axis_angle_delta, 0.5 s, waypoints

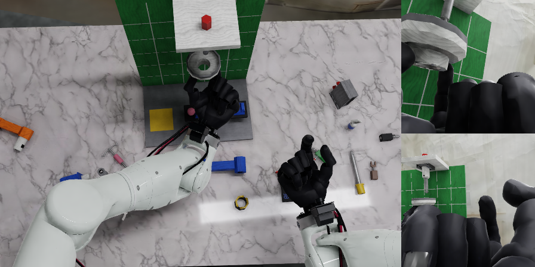R 395 -269 283, 68 -39 63, -67 -67 31, 19, tips -12 -143 194, -2 -162 187, -30 -137 94, -13 -136 82, 2 -128 80. L 576 -41 265, 56 39 73, 59 -80 -2, 36, tips -39 143 188, -25 178 183, -29 139 85, -18 136 76, 1 130 70. Camera 165 -24 1124, 29 0 -96, -2 -100 0

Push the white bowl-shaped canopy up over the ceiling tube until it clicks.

right position: 0.0 0.0 0.0; rotation: 0.25 -0.57 -0.78 0.1; gripper: 2.2; thumb: 0.0 0.0 0.0; index: 0.0 0.0 0.0
left position: 1.1 -0.4 1.5; rotation: 0.49 -0.81 -0.33 3.1; gripper: 0.0; thumb: 0.0 0.0 0.0; index: 0.0 0.1 0.0
